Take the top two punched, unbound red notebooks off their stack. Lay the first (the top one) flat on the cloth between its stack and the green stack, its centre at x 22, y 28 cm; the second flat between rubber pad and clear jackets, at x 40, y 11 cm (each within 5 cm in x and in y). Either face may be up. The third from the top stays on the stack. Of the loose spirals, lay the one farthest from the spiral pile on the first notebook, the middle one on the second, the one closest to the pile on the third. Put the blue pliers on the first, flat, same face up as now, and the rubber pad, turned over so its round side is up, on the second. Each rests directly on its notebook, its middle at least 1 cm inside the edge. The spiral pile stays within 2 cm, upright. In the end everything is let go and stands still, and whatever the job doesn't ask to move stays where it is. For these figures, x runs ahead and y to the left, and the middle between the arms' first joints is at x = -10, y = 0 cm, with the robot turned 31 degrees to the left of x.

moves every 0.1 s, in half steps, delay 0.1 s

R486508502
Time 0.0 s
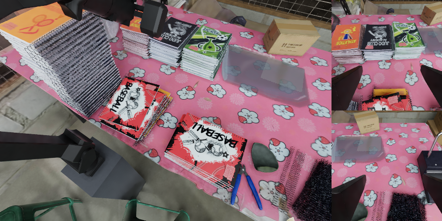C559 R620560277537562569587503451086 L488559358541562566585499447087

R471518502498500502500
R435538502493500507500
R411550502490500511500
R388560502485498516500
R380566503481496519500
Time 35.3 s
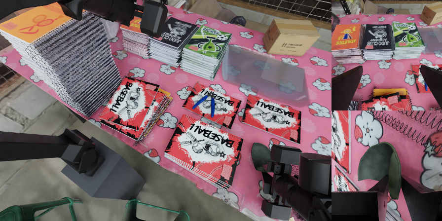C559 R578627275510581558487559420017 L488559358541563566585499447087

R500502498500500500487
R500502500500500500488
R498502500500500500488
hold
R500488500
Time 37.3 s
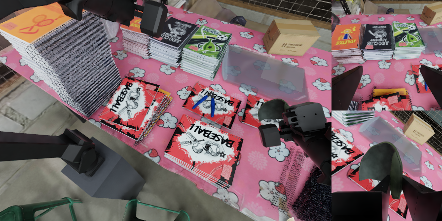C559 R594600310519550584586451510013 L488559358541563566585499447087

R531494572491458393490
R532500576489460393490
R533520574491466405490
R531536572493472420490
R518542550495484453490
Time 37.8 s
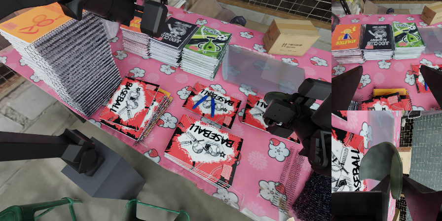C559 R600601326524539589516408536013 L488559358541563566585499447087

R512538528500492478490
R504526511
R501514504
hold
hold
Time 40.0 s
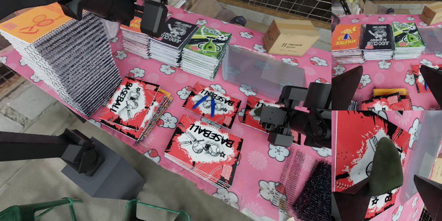C559 R600620323516576563517435574060 L488559358541563566585499447087

R487510455494502501500
R486504451
R488502460
R492502472
R498500488
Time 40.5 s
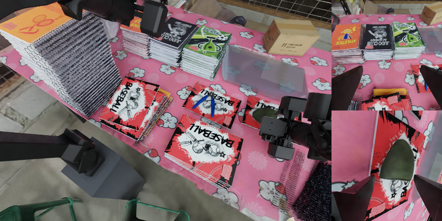C559 R597622313514580558519440578060 L488559358541563566585499447087

R501500494
hold
hold
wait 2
R500490498
R501480496500502502500
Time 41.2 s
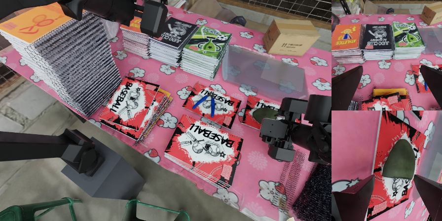C559 R597621312514580558519440578060 L488559358541563566585499447087

R501462484502518511500
R500450472505534519500
R502458452509558532491
R499470441509574542491
R498490439511586548488
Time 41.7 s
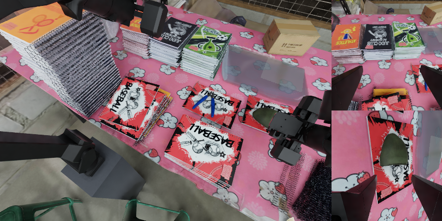C559 R597612306518580557542442569053 L488559358541563566585499447087

R499502441512588549493
R497512443512590549486
R497516445512590549494
R497520443512590549489
R495520441512588549500
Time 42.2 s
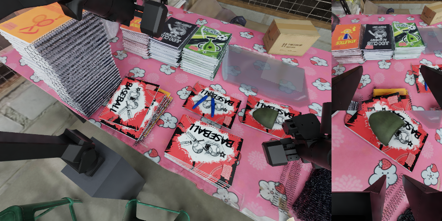C559 R597612291526585546594468507024 L488559358541563566585499447087

R496522437509580544494
R496524435508572540500
R496520449506548525500
R498514463506530515500
R499504482503512507500
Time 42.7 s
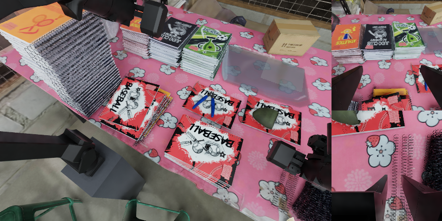C559 R596618275524591535582501442021 L488559358541563566585499447087

R499502494
hold
hold
hold
R500512500
R500522502
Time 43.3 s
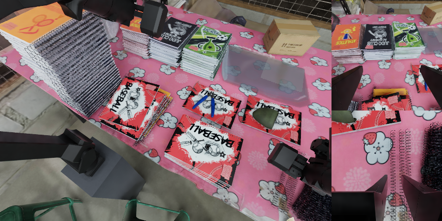C559 R596618273523591535580503439021 L488559358541563566585499447087

R498540502
R496548501
R496542499
R498530500
R500518502
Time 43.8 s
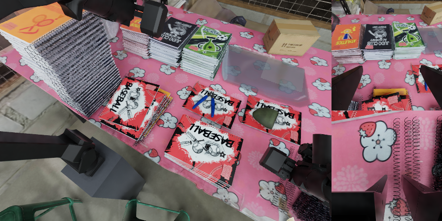C559 R595627273523591535580503440021 L488559358541563566585499447087

R500508502
R498504500498500500480
R500502500500500500480
R500500500500500500492
R500502500500500500493
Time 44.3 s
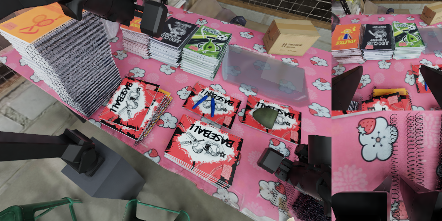C559 R595629274523591535580503440008 L488559358541563566585499447087

R500502498500500500493
R500500500500500500493
hold
hold
R500490500
R500480500
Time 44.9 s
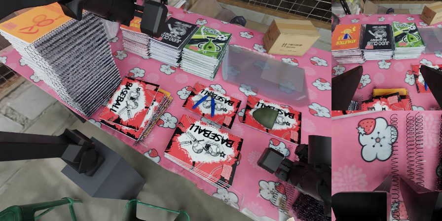C559 R595629274523591535580503440008 L488559358541563566585499447087

R496450514
R494424527
R487412557500498500493
R485414581500496500493
R479428606502494498493
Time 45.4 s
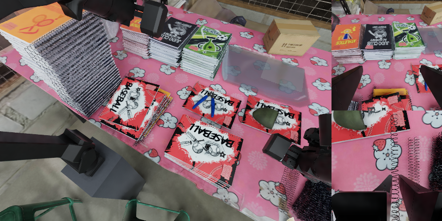C559 R594617279523591534580502440008 L488559358541563566585499447087

R477444618502494500493
R470462625502492500493
R464472624500492500493
R452494620500492500493
R445508617502492500493
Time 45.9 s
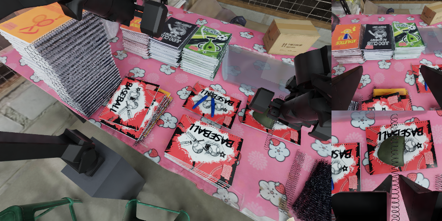C559 R586605311521591537584502446008 L488559358541563566585499447087

R432538596502494500493
R425558579500494500493
R430574547
R437582524
R464568508
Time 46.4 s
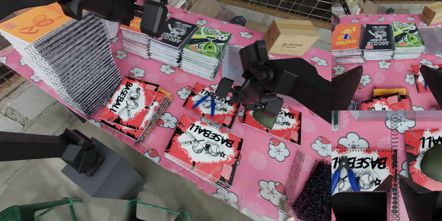C559 R569618330519591537587502451008 L488559358541563566585499447087

R482554501
R496530499
R498514500
R500504502500498500517
R500502502502498500517
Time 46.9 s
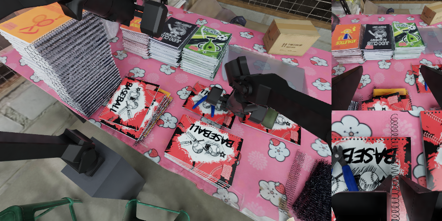C559 R566628330519591537587502450008 L488559358541563566585499447087

R500502500500500500515
hold
hold
hold
hold
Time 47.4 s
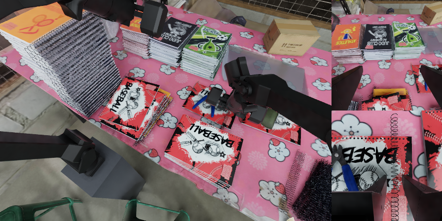C559 R566628330519591537587502451023 L488559358541563566585499447087

hold
R500490498
R498480498
R507456483
R511438467
R528440438500504500500
R540448415500506500500
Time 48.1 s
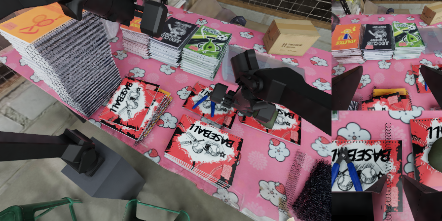C559 R567618326519591537587502450023 L488559358541563566585499447087

R553476395500508500500
R558494388500508500500
R563512384500508500500
R565518385498510500500
R565522385498510500500
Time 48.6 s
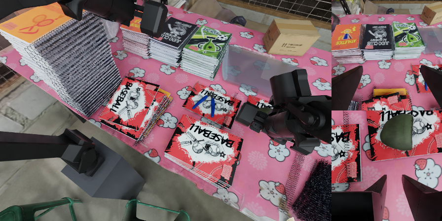C559 R580613303522591536583502445023 L488559358541563566585499447087

R565522385500508500500
R557520394500506500500
R552518403
R537512433
R525508455500502500500
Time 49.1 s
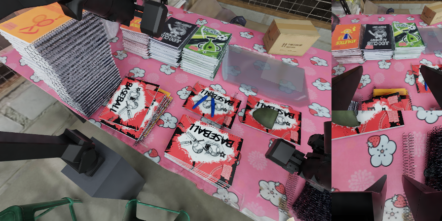C559 R596617274524591535579502439023 L488559358541563566585499447087

R509502481
R503500494
hold
hold
hold
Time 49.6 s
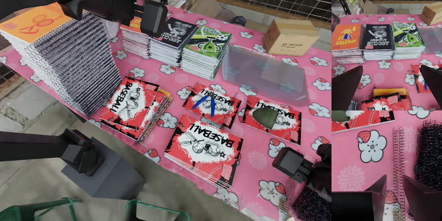C559 R598618270524591535579503439023 L488559358541563566585499447087

hold
R500514498
R500524500
R500540500
R500548500
R498542500
R498532500
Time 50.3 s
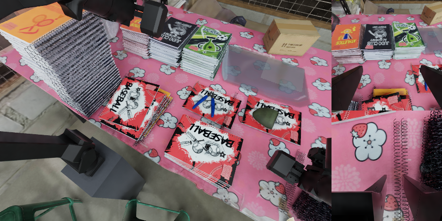C559 R598626270524591535579503439023 L488559358541563566585499447087

R498518502
R498510502
R498504502498500500478
R498502500498500500478
R500500500500500500491
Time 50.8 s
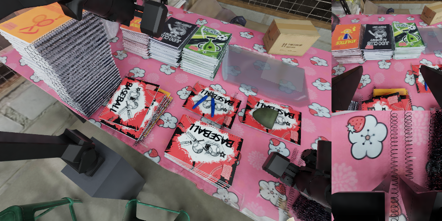C559 R598629270524591534579503439009 L488559358541563566585499447087

R500500500500500500493
R500502500500500500493
R500500500500498500493
R500490500
R500482498
R504454511
R511432520500498500493
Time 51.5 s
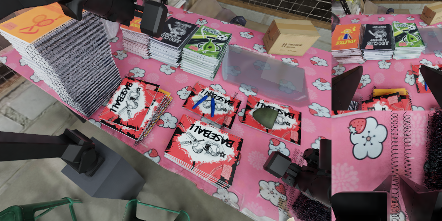C559 R598627270524591534579502439008 L488559358541563566585499447087

R524422550502492498493
R535428572500486498493
R545452598500482498493
R552476607500482500493
R555508610500484500493
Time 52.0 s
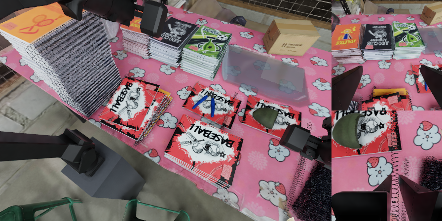C559 R604612285522591536584502445008 L488559358541563566585499447087

R556528606500484500493
R547550585500488498493
R540558567502490498493
R525556536
R511544518
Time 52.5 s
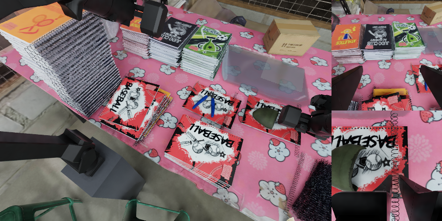C559 R617623308517591539590502456008 L488559358541563566585499447087

R503526505
R502516500
R500506500498500500517
R500504500500500500517
R502500500500500500515
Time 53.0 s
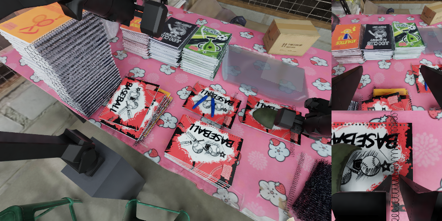C559 R618628310516591539590503457009 L488559358541563566585499447087

hold
hold
hold
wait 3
R500490498
R498480498
